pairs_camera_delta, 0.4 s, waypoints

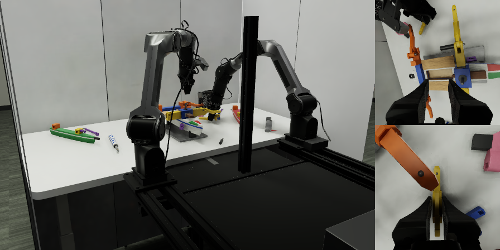R 113 -36 1576, -25 92 29, 22 -23 95, 13. L -6 -149 1374, -1 79 61, 29 59 -76, 29. Camera 453, -1 -96 -29

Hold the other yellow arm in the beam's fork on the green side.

R: position x=+24 y=-87 z=+2 rotation rx=+8.1 ry=+1.7 rz=+0.5 grip=-13 | L: position x=-10 y=-27 z=-22 rotation rx=-2.8 ry=-23.9 rz=-32.2 grip=+1
